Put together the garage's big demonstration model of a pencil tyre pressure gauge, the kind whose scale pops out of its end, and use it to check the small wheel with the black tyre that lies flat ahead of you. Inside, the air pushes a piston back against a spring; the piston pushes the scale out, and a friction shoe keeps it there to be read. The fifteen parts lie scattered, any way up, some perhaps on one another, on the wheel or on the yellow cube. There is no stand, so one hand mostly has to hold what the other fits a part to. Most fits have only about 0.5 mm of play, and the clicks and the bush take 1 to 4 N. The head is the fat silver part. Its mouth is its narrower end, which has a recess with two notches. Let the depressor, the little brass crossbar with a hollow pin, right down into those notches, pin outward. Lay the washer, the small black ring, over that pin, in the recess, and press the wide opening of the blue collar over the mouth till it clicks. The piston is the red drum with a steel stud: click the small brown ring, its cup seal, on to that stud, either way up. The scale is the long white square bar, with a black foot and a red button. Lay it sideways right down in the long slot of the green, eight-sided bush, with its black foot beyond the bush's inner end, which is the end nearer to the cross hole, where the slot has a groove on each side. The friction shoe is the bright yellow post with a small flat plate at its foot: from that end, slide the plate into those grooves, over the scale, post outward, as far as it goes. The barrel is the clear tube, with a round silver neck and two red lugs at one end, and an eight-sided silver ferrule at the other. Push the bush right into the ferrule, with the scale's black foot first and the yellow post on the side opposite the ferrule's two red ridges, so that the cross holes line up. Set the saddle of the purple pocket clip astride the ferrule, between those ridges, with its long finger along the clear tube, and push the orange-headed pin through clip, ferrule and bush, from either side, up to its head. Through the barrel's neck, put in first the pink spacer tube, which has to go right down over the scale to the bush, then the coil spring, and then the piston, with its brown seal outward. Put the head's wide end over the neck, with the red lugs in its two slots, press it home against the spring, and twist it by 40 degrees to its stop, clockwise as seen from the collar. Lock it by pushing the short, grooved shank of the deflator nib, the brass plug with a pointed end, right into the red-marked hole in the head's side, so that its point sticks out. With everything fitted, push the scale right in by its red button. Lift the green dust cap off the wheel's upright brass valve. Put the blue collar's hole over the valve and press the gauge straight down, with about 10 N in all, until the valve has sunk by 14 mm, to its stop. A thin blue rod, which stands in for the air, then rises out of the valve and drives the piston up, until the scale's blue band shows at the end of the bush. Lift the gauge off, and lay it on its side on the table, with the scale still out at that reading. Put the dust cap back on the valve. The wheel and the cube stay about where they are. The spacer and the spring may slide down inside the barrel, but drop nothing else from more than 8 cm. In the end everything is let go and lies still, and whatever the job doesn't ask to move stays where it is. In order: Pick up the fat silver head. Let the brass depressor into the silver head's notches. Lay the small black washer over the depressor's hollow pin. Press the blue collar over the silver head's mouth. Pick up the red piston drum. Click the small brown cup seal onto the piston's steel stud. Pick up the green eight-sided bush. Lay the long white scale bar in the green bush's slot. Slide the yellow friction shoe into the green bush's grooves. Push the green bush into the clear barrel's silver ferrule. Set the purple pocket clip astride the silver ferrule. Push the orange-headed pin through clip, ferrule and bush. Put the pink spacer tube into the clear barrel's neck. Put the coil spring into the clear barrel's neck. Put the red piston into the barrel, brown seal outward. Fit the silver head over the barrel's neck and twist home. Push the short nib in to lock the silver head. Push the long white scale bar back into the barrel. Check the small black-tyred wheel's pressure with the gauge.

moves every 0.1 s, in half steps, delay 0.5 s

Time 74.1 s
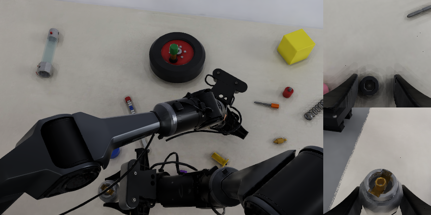C561 R474669293414551506501491600044 L540680344534586539577499436041

L485496506498498500473
L487496506498498500480
L488496504498498500480
L492496503498498500480
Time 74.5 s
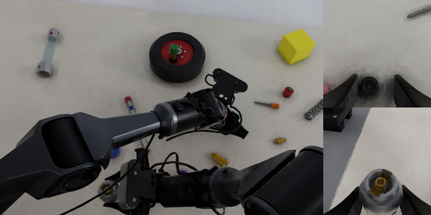C561 R474669293414551506501491600044 L540681344533586539577499436027

L494496501
L492496501
L494496501
L494496501
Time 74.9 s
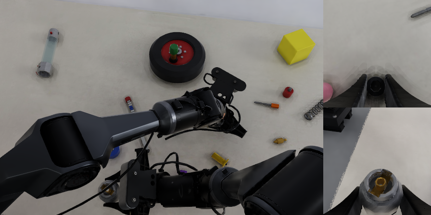C561 R474669293414551506501491600044 L539681345533586539577500436020

L496496501
L498496498
L500496498
hold
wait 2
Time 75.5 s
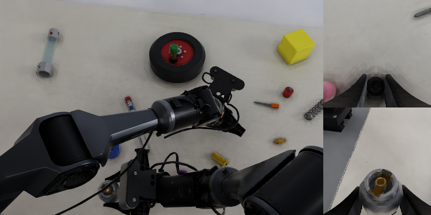C561 R474669293414551506501491600044 L538680345532587539578500437020

hold
hold
hold
hold
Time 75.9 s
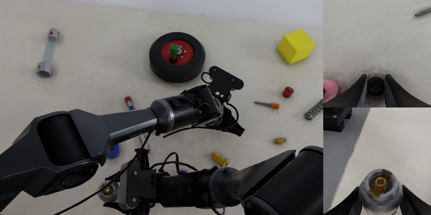C561 R474669293414551506501491600044 L538680345532587539578500437020

hold
R497488492497500507490 L495466497500502502490
R496476484492500515490 L487432494499504504490
R496478484494500515490 L461410480496512511490
R498482486494500511490 L436404465494520517490
R499490492497500505490 L419404458495526519490
R501494494 L414404454494528517490
R501494494 L418400452498528512490
R501494494 L422398451499528508490
R501494494 L423400447501530504490
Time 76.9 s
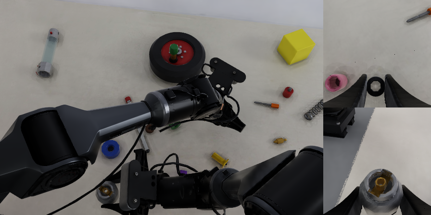C561 R473667292411546504501492600044 L534667342531588536574501433020

R499494496 L423402445500532502490
R500494498 L420408439502534500490
R500494498 L420412435504536497490
L416422426507540495490
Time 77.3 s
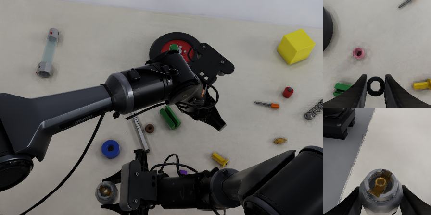C561 R473667292412546504501493600044 L521649335531590530562505422020

L413430420507544495490
L410448412509548495490
L409460406511552494490
L412490398514556496490
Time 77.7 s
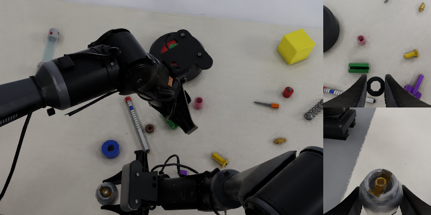C561 R473666291411546504501494600044 L508631325538589526547506412020

L415512393514560498490
L426550400510560500490
L438578408507560503490
L459608429499550508490
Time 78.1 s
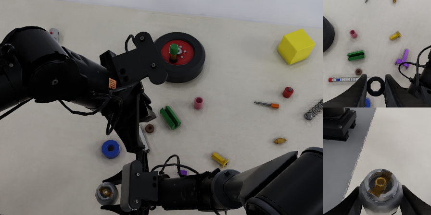C561 R473666291411546504502494600044 L493619312548585521524510403020

L476624451494538511490
L497626482488520514490
L508628501482508517490
L510604513486500514490
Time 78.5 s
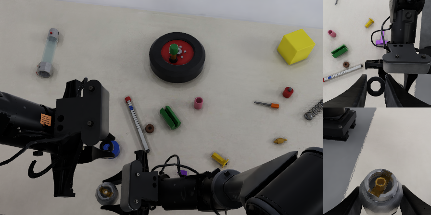C561 R473666291411546504502494600044 L479625294553584509490516402020

L506582513491498509490
L503548508495498505490
L501526504
L500514502
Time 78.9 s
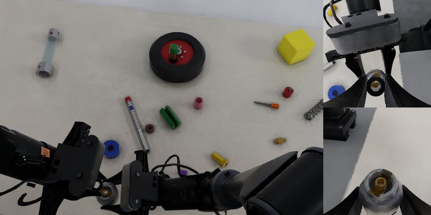C561 R473666291411546504502494600044 L476644288547588495473510404020

L500512500
L500512500
L500512498
L500508500
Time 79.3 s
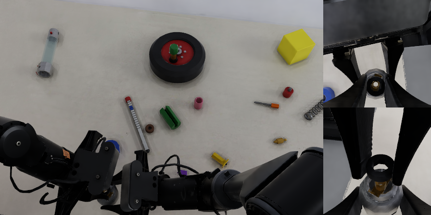C561 R473666291411546504502494600044 L477653290545589493473506404020

L500504500
hold
hold
hold
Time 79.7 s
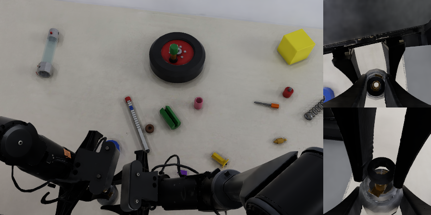C561 R473666291411546504502494600044 L477654290544589492473505404020

L500506500
L498512500
L498512500502500500490
L498510500
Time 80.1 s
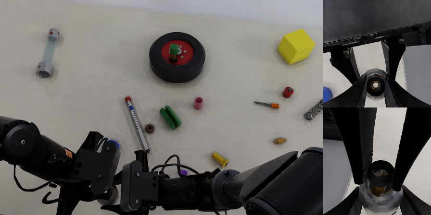C561 R473666291411546504502494600044 L477655290544590492474504404020

L498504500
hold
hold
hold
L500502498
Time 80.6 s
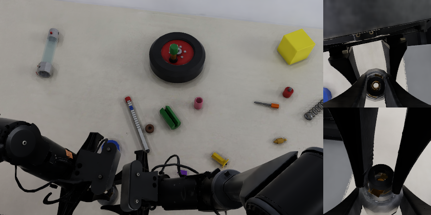C561 R473666291411546504502494600044 L477656290544589492474505404020

L500502498500502498490
L500504498
L500504500
hold
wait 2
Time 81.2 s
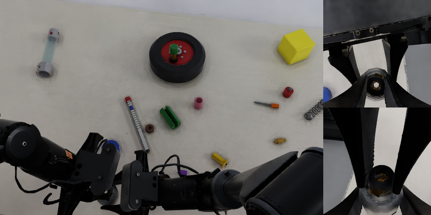C561 R473666291411546504502494600044 L477656290544589492473505404020

hold
L500500500500500500514
L500500500500500500508
L500500500500500500506
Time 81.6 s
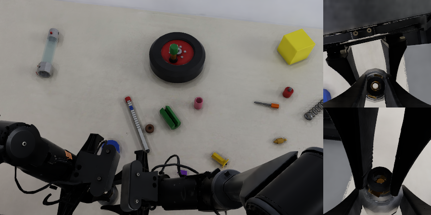C561 R473666291411546504502494600044 L477657290545589492473505404020

hold
hold
hold
hold
L500496500
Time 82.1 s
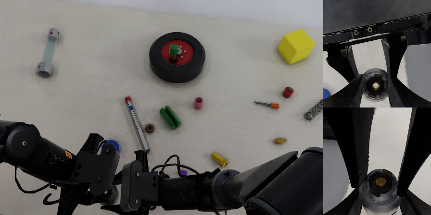C561 R473666291411546504502494600044 L477657290545589492473505404029

L486470502
L472446504
L476450504
L488466500
L496482499
L500486500
L500486502
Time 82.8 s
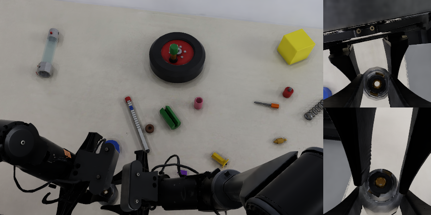C561 R473666291411546504502494600044 L475654291545589493474505404029

L500486502
L500488502
L500494500
hold
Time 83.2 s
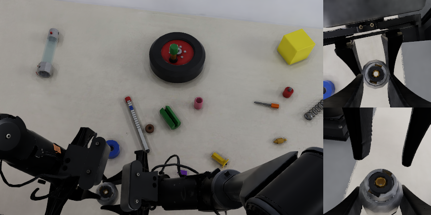C561 R473666291411546504502494600044 L473652290545589492474504404029

hold
hold
R516500526502510498490 L501504510488478502500
R534500552505520495490 L501506518477458506500
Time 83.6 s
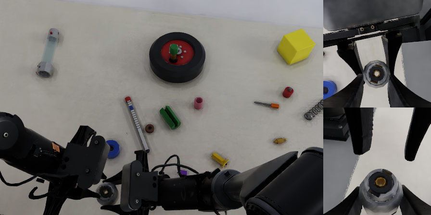C561 R473666291411546504502494600044 L474650291545589492473506404029

R551500571507528493490 L502510524469444507500
R561502582508534489490 L502516524463440508500
R567502581506536487490 L499520522463440510506
R568502577506536485490 L501520520461438510506
R573500572504538485490 L501518520461438508506
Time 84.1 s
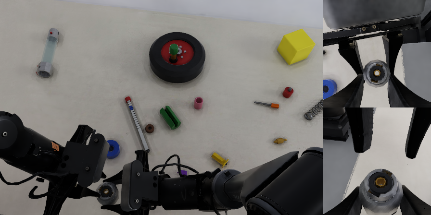C561 R474666292411545505503494600044 L474650292545589493478503402029

R575498570504540483490 L501520522461438508500
R567496555502538484490 L501520522463438508500
R557492540500534486490 L503518522463436508500
R538496525499522490490 L501518522463436508506
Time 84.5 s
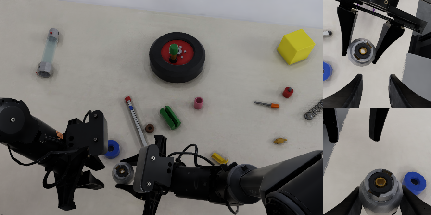C561 R482665303415548521518489598044 L474651296544590492511486402032

R522500515497514494490 L501520522461436508506
R514504510497508496490 L501520522461436508506
R511506508497506496490 L501520522461436508500
R511506508498506498490 L501520522463438508505
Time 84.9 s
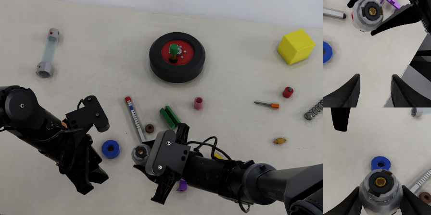C561 R493663313425554539537485592044 L473654301543590489548468418036

R511506508498506498490 L501520522463438508500
R509504507 L499522522463438508500
R507504505 L499522522461436508500
R502502502 L499522522461436510505
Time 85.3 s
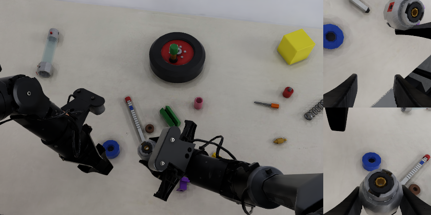C561 R494662314428555541540484590044 L473656305542590487574457448044

L499522522463436510506
L497522523463438510507
L497522523463438510505
L497524523461438510505
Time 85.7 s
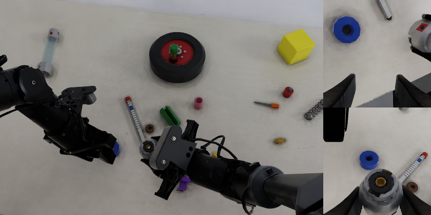C561 R495663314429556542541485590044 L472658309543589485587455480047

L497524523461438510500
L495524523461436510500
L495524523463436510500
L493526523463438510500
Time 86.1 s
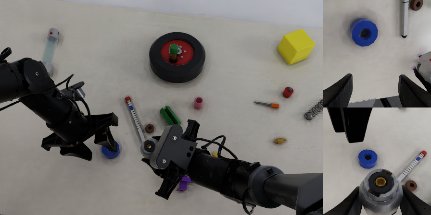C561 R496663315429556543542485589044 L471661314543589483589461524056

L493526521461438510500
L493526521461438510500
L493526521461438510500
L496520513473458506500
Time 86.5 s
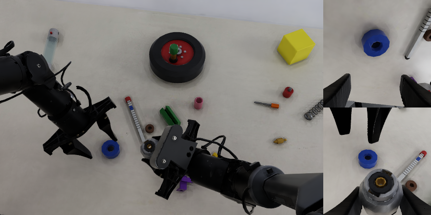C561 R496663315429556543542485589044 L470664318544588482576475560058

L501514504484476502500
L504508497492492499500
L503508495494496499500
L503508495494498499500
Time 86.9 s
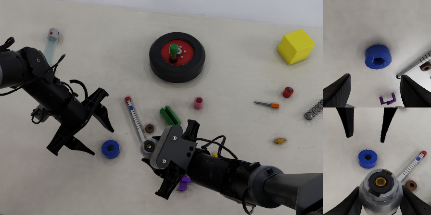C561 R496663315429556543542485589044 L468668322545587480552493585058

L503508495
L502506498
hold
hold
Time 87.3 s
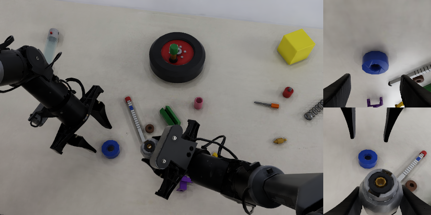C561 R496663315429556543542485589044 L468669323545587480544498590058

hold
hold
L504504497
L506510497
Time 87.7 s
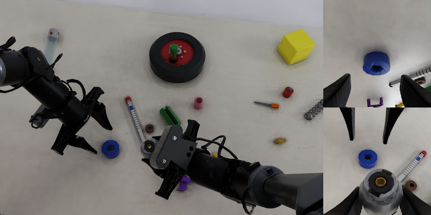C561 R496663315429556543542485589044 L468670323546586478543500590058

L510514497
L510516497
L510518497
L511520494
L511522492
L511522490
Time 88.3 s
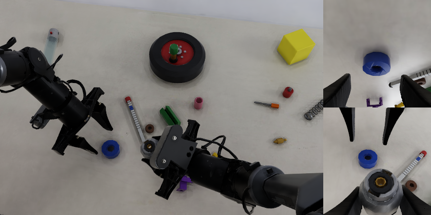C561 R496663315429556543542485589044 L469670323547586477542501591058

L511522490
L511522490
L508522489
L508522489
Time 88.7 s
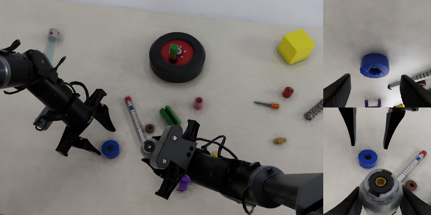C561 R496663315429556543542485589044 L470672323547585478542500591058

L506520489
L507520491
L505522491
L505524491502500502500
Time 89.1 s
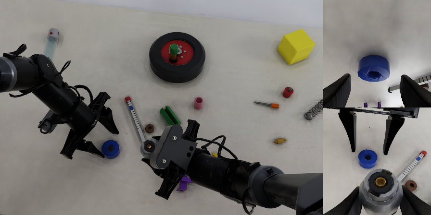C561 R496663315429556543542485589044 L472675322547585478542500591058

L505524491
L503522491
L503522493
L501522492
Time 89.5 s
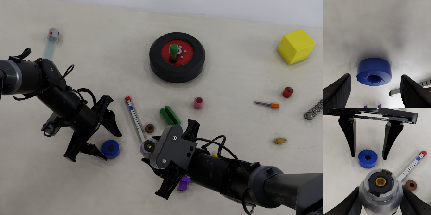C561 R496663315429556543542485589044 L473677322547585478542500591058

L501520492
L499520492
L497520492
L500500500500500500500
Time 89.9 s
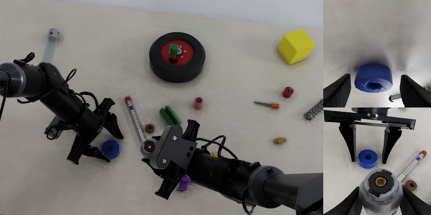C561 R496663315429556543542485589044 L474679321547585478541500591058

hold
hold
hold
L499500492503504504460
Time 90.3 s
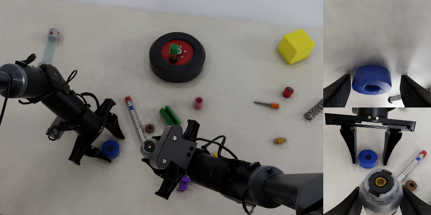C561 R496663315429556543542485589044 L475680322548585479541499591058

L498496488503506506460
L497496490503504506460
L497496492503504504460
L497496494503502504460
L497496496503502504460
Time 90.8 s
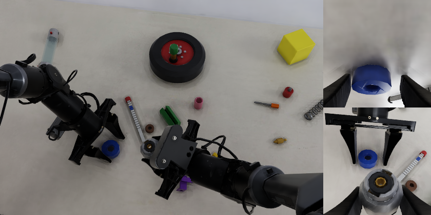C561 R496663315429556543542485589044 L475680322548585479541499591045

L497496496
L497496496
L498498498
hold
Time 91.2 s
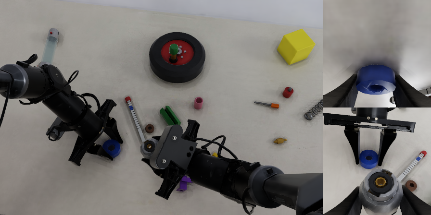C561 R496663315429556543542485589044 L475680321547585478541500591041

hold
hold
hold
hold
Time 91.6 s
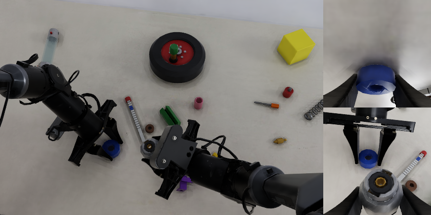C561 R496663315429556543542485589044 L474679320546586478542500591041

L502466498502502498490
L504432497504502497490
L514402488509504493490
L523388478512506488490
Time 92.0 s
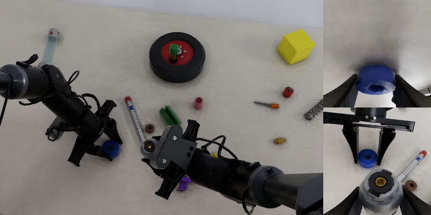C561 R496663315429556543542485589044 L474679320546586479542500591041

L536384470516510483490
L545386463515510482490
L562400454510510482490
L576412452504510483490
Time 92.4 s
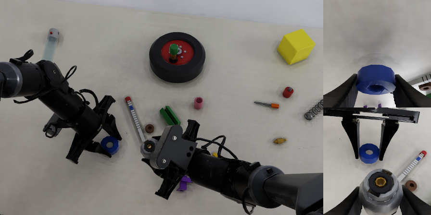C561 R496663315429556543542485589044 L475671321547587482543496590041

L574450465496502488490
L564476482493496491490
L552494494491492493490
L545504503491492495490
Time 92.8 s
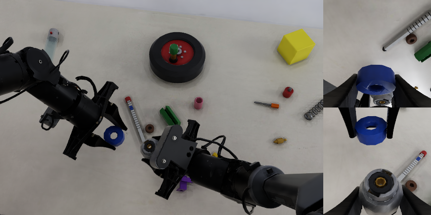C561 R496663315429556543542485589044 L482652317554584489546481587041

L538506509493492495490
L530506510495494497490
L522508509497496496490
L520510509
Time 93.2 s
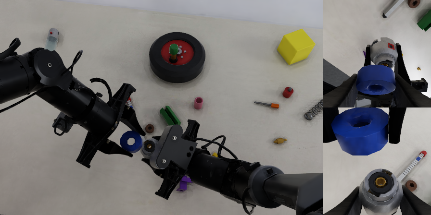C561 R496663315429556543542485589044 L491647311557581486547482586041

L518514510
L518516510497496496490
L515516508
L511510506
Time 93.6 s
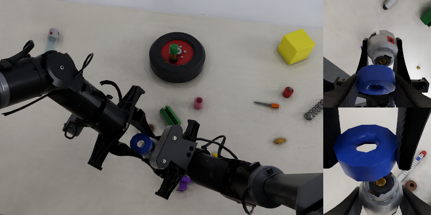C561 R496663315429556543542485589044 L495648311557581486545484588041

L509508505
L507506503
L507506503
L506506501
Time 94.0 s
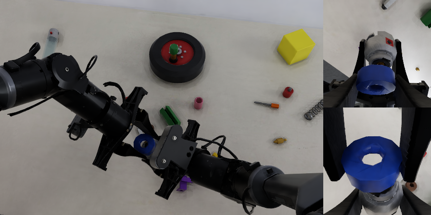C561 R496663315429556543542485589044 L496650311558580486543484589041

L506506501
L504504501
L504502501
hold
hold
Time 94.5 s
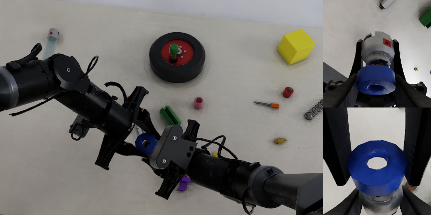C561 R496663315429556543542485589044 L497650312559580486543484589041

hold
hold
hold
L501502506
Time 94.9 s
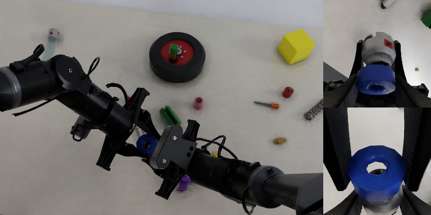C561 R496663315429556543542485589044 L497651312559580486543485589041

L501506510
L503510508
L503512504
L501512504
L500512502
L500512500
L498516500
L498514498
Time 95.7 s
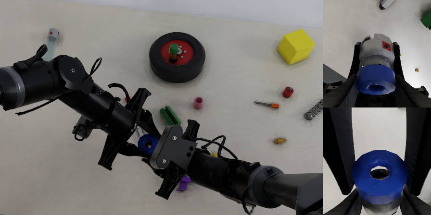C561 R496663315429556543542485589044 L498652312559579486543484589041

L496512499
R498496500 L496512499
R498496500 L496512499
L496512499
